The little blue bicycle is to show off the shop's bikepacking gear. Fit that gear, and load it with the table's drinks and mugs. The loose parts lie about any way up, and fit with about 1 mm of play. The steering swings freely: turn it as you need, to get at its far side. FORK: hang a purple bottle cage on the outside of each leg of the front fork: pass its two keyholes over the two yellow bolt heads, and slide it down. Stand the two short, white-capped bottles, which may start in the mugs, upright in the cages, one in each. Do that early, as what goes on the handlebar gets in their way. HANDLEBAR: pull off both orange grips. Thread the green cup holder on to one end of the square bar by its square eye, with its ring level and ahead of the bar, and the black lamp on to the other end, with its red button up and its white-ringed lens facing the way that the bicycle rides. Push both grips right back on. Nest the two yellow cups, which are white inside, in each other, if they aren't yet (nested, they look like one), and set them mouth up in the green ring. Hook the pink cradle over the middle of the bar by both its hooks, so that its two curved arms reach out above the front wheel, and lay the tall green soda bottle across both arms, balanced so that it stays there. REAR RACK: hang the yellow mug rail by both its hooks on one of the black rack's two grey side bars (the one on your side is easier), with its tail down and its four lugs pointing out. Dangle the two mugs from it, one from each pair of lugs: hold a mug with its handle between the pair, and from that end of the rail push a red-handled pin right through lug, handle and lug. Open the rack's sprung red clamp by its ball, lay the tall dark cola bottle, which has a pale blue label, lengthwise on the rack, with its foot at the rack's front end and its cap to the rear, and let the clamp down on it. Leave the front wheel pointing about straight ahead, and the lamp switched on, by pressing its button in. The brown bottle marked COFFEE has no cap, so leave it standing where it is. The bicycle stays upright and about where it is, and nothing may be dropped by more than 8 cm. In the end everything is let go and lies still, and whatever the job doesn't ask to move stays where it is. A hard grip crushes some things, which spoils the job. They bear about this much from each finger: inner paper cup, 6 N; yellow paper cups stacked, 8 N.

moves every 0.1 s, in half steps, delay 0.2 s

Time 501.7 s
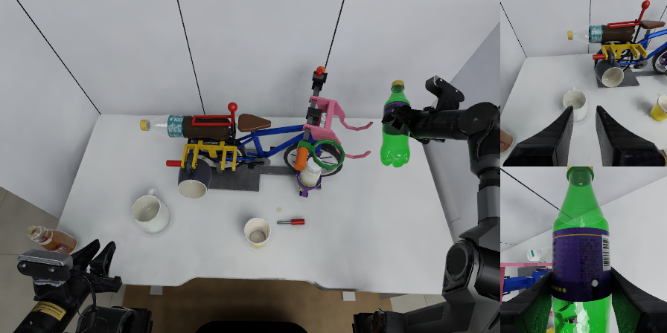C561 R588640360475575561585547477055 L427640286512548587599501486025

R425416502513502528490
R431440501512502524490
R438456502514500522490
R452462502513500516490
R470476505514502510490
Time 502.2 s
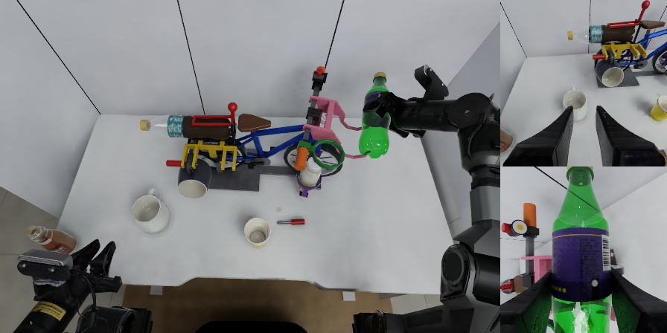C561 R572633360462569561574563475055 L427640286512548587599501486025

R485480504513504506490
R491484506515504506490
R493472505515502504490
R491466506515502504490
R491464506515502504490
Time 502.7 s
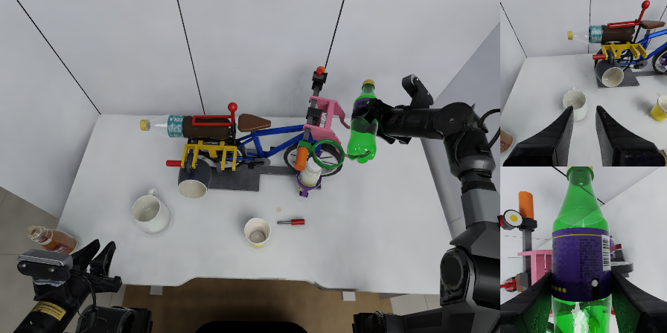C561 R569639360460569560572565474055 L427640286512548587599501486025

R491468506515502504490
R491470506515502504490
R491468507515502504490
R493468507515502504490
R493462507515502504490
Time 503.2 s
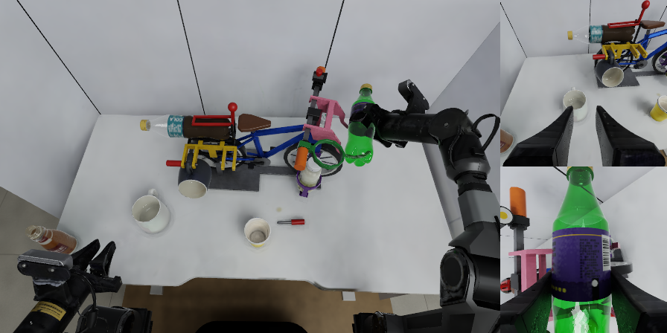C561 R569643360460569561572565474055 L427640286512548587599501486025

R493458505515502504490
R493454505515502504490
R493452505515502504490
R493450505515502504490
R493450505515500504490
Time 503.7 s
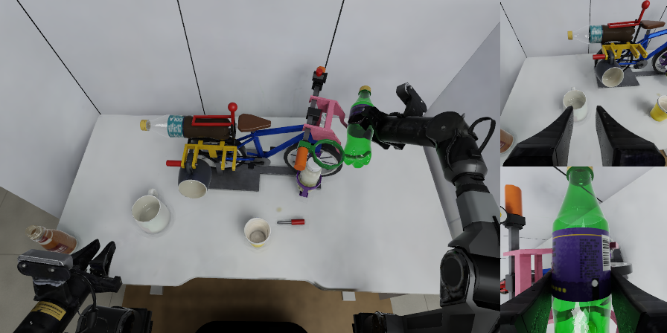C561 R569644360460568561572565475055 L427640286512548587599501486025

R495458505512500502490
R497470507508500501490
R499482504
R498492502
R500498502
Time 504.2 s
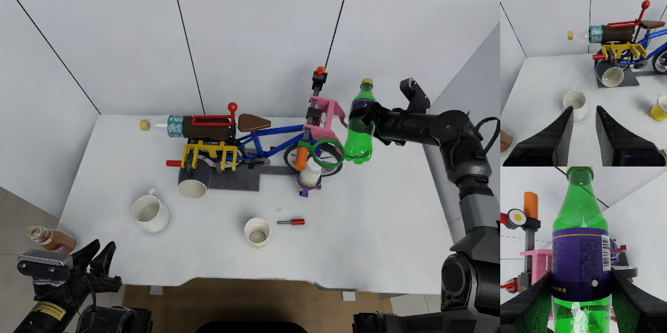C561 R568638361459564565571567479055 L427640286512548587599501486025

R500500502
hold
hold
hold
hold
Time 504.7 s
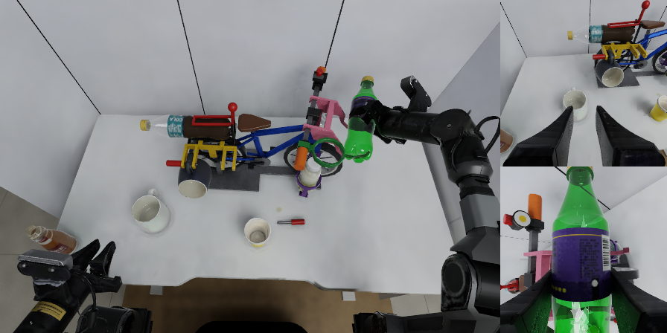C561 R568638361459564566571567479055 L427640286512548587599501486025

R500506500
R498510500
R498516500
R498522498498500502490
R498526498
R495528497
R498528498
R500530498
R500526498
